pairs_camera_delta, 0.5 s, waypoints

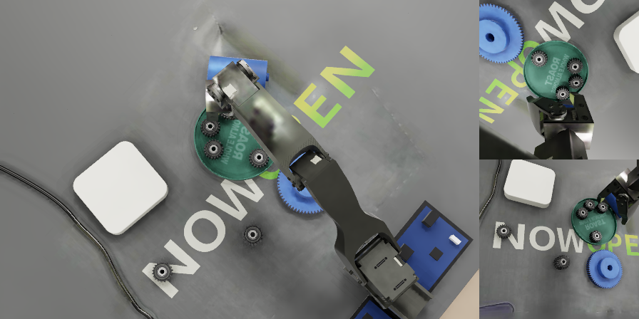R -6 -49 707, -3 15 99, -100 2 -3, 45. Camera 714, 0 -19 -98

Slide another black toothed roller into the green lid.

position x=+5 y=+49 z=-22 rotation rx=+0.4 ry=-6.7 rz=-41.7 grip=+1
